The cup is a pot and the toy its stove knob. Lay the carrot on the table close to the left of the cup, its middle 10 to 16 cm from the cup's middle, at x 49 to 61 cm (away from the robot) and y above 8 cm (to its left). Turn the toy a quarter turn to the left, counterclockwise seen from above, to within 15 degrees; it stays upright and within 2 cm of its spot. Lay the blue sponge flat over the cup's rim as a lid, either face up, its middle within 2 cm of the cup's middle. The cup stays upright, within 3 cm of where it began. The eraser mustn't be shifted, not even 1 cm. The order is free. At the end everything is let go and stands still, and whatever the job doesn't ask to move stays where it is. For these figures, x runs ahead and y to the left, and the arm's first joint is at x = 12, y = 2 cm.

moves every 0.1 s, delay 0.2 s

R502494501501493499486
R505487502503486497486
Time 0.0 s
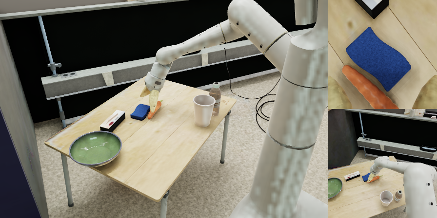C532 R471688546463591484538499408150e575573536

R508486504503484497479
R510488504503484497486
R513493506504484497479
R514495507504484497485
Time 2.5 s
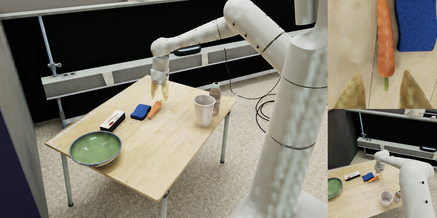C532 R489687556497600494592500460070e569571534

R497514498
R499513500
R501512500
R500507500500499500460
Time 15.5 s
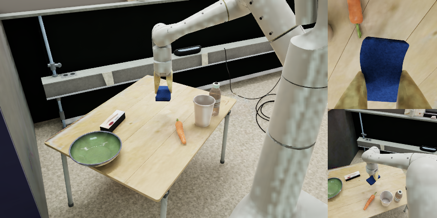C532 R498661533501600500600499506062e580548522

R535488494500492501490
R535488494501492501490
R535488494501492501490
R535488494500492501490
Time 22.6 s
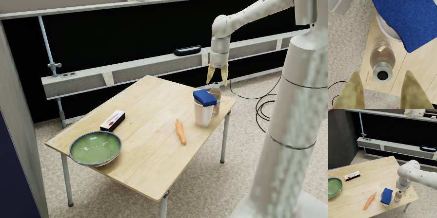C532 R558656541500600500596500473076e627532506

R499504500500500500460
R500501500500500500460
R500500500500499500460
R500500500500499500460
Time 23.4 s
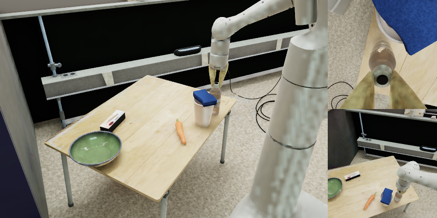C532 R558658541500600500596500474029e626533507

R500500500500488500490
R500500500500476500490
R500500499500461500490
R500500499500450500490
R500500500500448500490
R500500500500448500490
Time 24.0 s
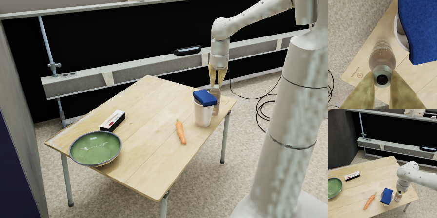C532 R558658541500600500596500529029e627534508

R500500499500449500490
R501500499500450499490
R501500500500462499490
R500500500500474500490
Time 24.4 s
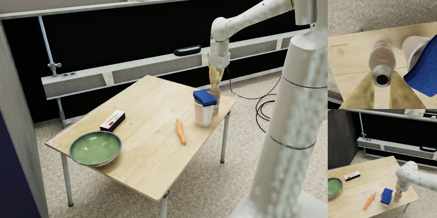C532 R558658541500600500547500588029e628535508

R500500499500487500490
hold
hold
hold
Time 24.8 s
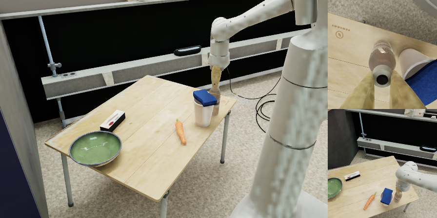C532 R558658541500600500527500596029e629536509

R499500500500500500540
R500500500500500500540
R500500500500500500535
R500500500500500500515
hold
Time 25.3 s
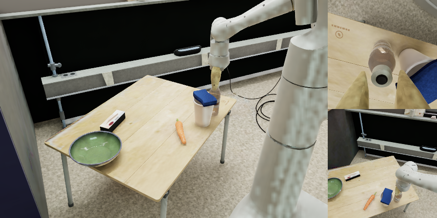C532 R558658541500600500527500596067e629536509

hold
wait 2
R500490500
R499479500
R497467503
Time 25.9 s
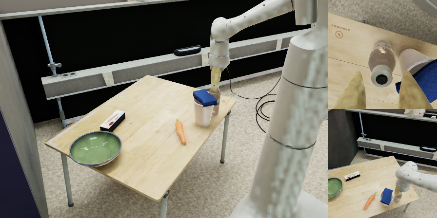C532 R558657541501600500527500596069e629535508

R496460505
R494458507
R492458509
R495475507
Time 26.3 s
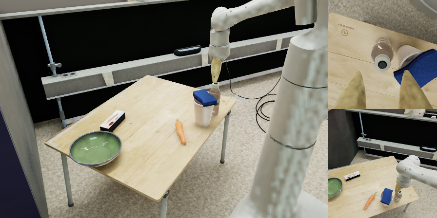C532 R557643542501600499526500596069e630532504

R497491503
hold
hold
hold
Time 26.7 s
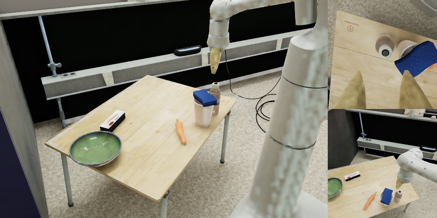C532 R556637544500600500527500596069e631530502

hold
hold
hold
hold
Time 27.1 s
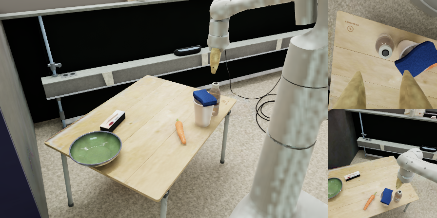C532 R556637544500600500527500596069e631530502

hold
hold
hold
hold
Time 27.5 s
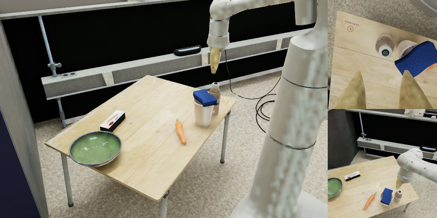C532 R556637544500600500527500596069e631530502

hold
hold
hold
hold
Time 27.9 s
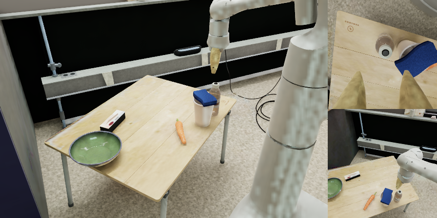C532 R556637544500600500527500596069e631530502

done
